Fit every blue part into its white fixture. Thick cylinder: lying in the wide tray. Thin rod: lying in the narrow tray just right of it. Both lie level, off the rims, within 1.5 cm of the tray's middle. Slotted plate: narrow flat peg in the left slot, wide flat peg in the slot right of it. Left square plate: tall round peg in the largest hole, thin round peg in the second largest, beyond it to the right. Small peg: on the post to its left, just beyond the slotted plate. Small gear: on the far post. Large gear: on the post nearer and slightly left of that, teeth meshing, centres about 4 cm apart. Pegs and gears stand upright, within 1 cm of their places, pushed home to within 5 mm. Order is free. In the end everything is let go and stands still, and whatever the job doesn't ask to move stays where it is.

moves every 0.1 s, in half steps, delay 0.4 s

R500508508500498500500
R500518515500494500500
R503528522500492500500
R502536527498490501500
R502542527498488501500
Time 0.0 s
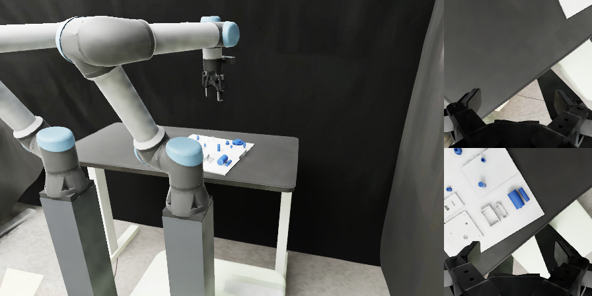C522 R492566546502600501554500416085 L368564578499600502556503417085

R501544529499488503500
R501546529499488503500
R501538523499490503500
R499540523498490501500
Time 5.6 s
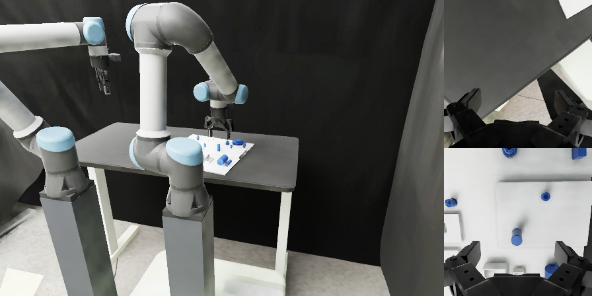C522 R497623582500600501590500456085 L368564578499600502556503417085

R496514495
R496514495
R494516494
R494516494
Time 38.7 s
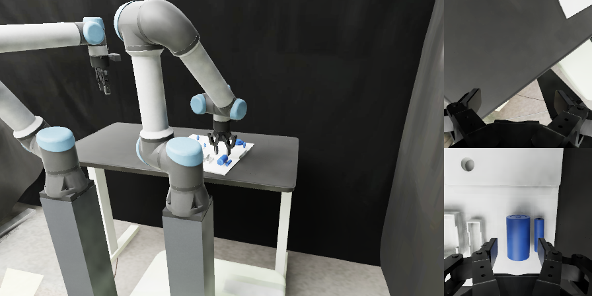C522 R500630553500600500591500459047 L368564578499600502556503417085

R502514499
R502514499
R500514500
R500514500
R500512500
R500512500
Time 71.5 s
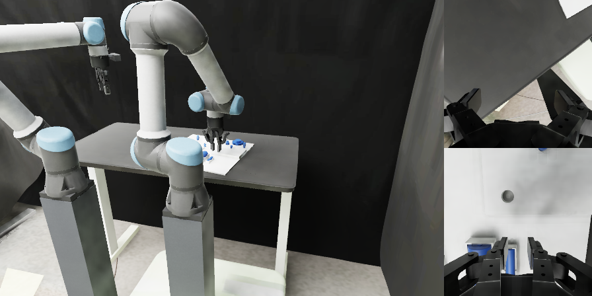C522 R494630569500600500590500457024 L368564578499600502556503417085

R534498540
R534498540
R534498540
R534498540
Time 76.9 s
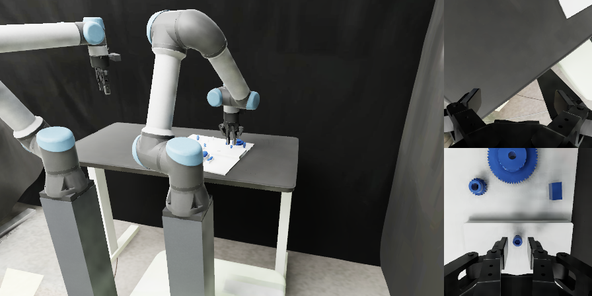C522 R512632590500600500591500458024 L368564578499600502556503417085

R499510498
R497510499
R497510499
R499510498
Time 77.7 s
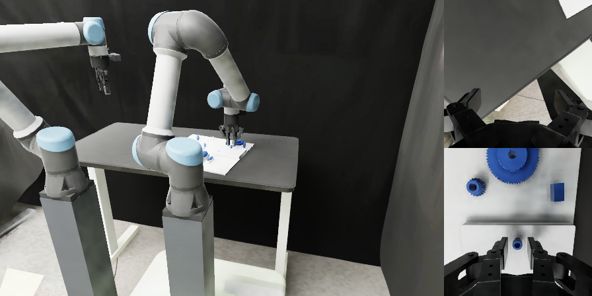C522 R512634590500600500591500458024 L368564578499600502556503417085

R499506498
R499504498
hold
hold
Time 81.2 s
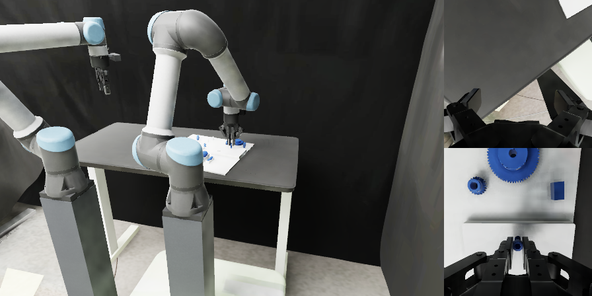C522 R512632590500600500591500458011 L368564578499600502556503417085

R455488489
R450490488
R450490487
R459492490
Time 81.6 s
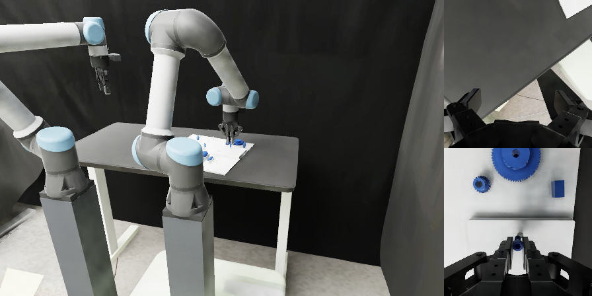C522 R510630590500600500591500458011 L368564578499600502556503417085

R459492490
R459494490
R455494489
R452496488
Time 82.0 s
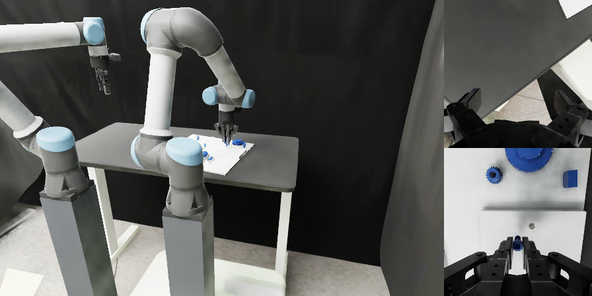C522 R504629588500600500591500458011 L368564578499600502556503417085

R450496487
R448496487
R448494487
R450494487
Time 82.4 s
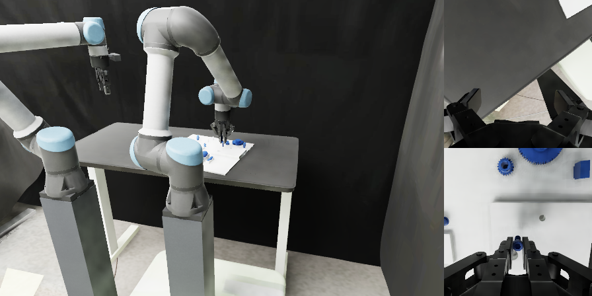C522 R499629587500600500591500458011 L368564578499600502556503417085

R450494487
R450496487
R450496487
R450498487
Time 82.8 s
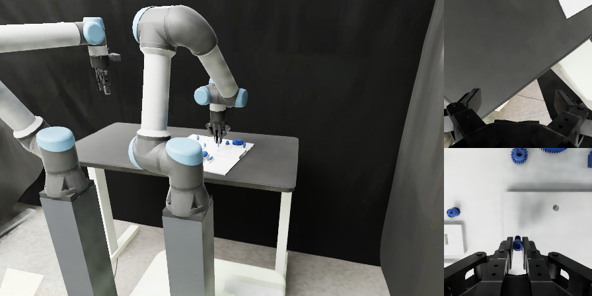C522 R494628586500600500591500458011 L368564578499600502556503417085

R448498487
R448498487
R448498487
R450496487
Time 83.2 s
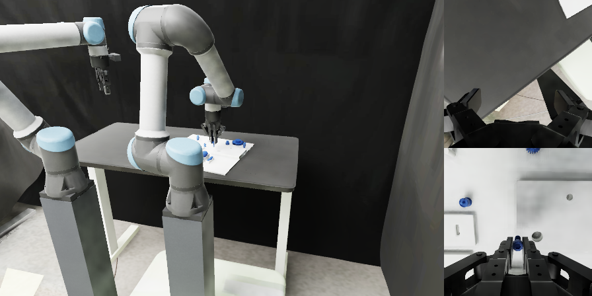C522 R488628585500600500591500458011 L368564578499600502556503417085

R461496489
R461498489
R459498490
R455500489
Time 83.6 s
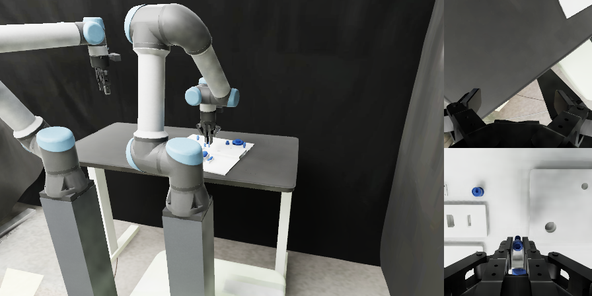C522 R482628583500600500591500458011 L368564578499600502556503417085

R452500488
R450500487
R450500487
R450498487
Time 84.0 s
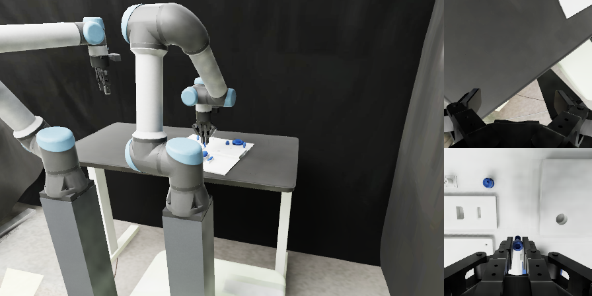C522 R477628582500600500591500458011 L368564578499600502556503417085

R452498488
R461498489
R463500489
R467500489
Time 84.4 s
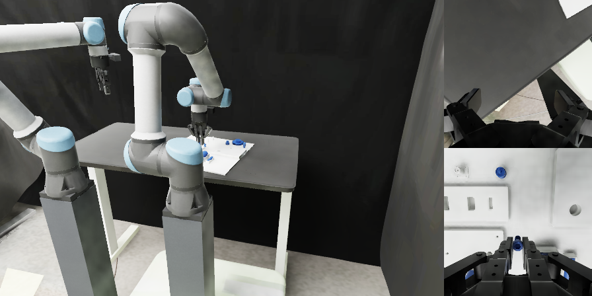C522 R472628581500600500591500458011 L368564578499600502556503417085

R467502489
R470502491
R472502492
R474502491
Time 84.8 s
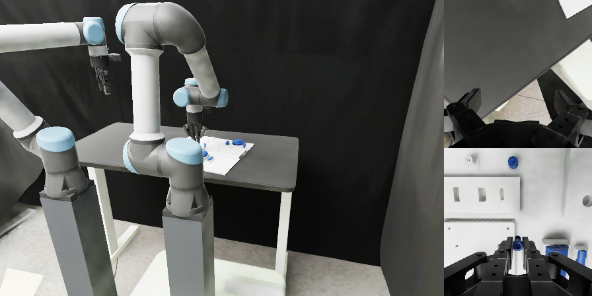C522 R467628580500600500591500458011 L368564578499600502556503417085

R475502493
R477500493
R481500493
R484500495
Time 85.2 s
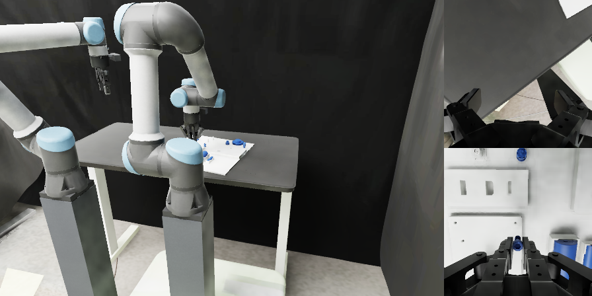C522 R464629579500600500591500458011 L368564578499600502556503417085

R486502494
R486502496
R488504495
R488504495
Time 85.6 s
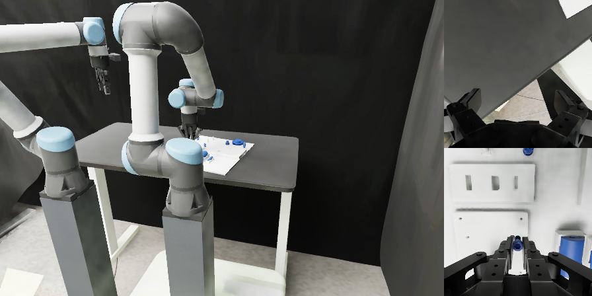C522 R461629579500600500591500458011 L368564578499600502556503417085

R492506494
R494508495
R496508495
R497510497
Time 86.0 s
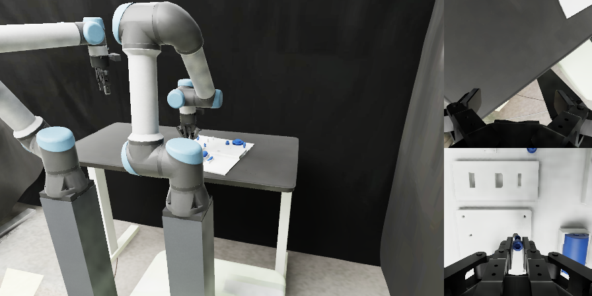C522 R460629579500600501591500458011 L368564578499600502556503417085

R497510497
R497512497
R497512497
R498512494
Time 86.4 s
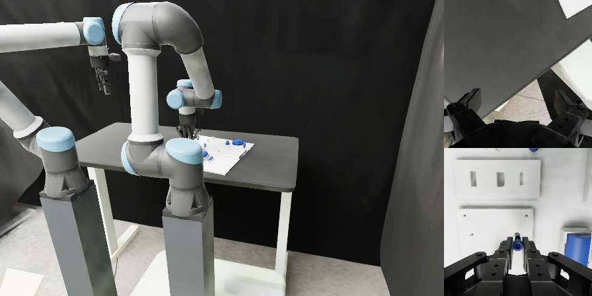C522 R460630578500600501591501458011 L368564578499600502556503417085

R498512494
R498512494
R499512496
R499510496
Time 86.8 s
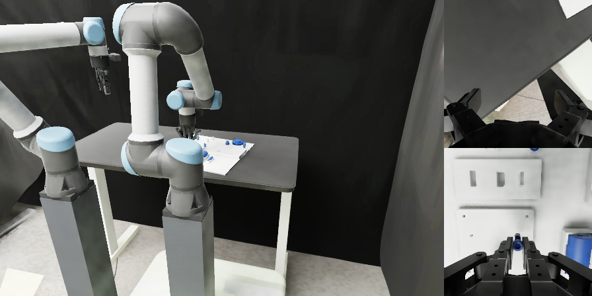C522 R460630579500600501591501458011 L368564578499600502556503417085

R499508496
R499506496
R499504496
R499504496
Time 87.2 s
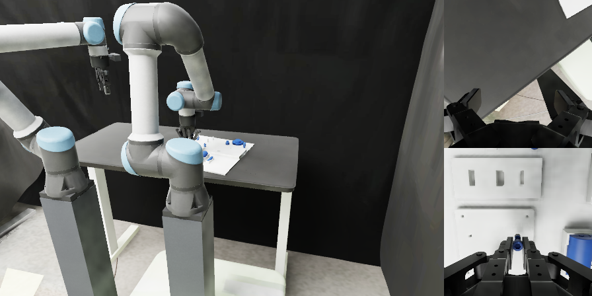C522 R459631578500600501591501458011 L368564578499600502556503417085

hold
hold
hold
hold
